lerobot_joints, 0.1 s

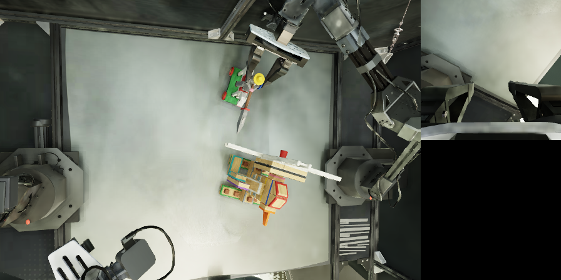R joints -49 46 -43 38 109 66, 274 -56 150, -66 21 -72, 30 95 1, 37. L joints -32 -30 35 -1 85 -60, -110 304 198, -5 -2 -100, -85 -52 5, 50. Camera 144 198 711, -3 -24 -97, 1 -97 24
{"right_j1.pos": -49.4, "right_j2.pos": 45.7, "right_j3.pos": -42.8, "right_j4.pos": 37.8, "right_j5.pos": 109.0, "right_j6.pos": 65.8, "right_grip.pos": 67, "left_j1.pos": -32.1, "left_j2.pos": -30.3, "left_j3.pos": 34.9, "left_j4.pos": -0.6, "left_j5.pos": 84.8, "left_j6.pos": -60.4, "left_grip.pos": 92}

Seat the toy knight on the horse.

{"right_j1.pos": -49.9, "right_j2.pos": 48.0, "right_j3.pos": -44.2, "right_j4.pos": 38.0, "right_j5.pos": 109.3, "right_j6.pos": 65.2, "right_grip.pos": 0, "left_j1.pos": -32.1, "left_j2.pos": -30.3, "left_j3.pos": 34.9, "left_j4.pos": -0.6, "left_j5.pos": 84.8, "left_j6.pos": -60.4, "left_grip.pos": 92}
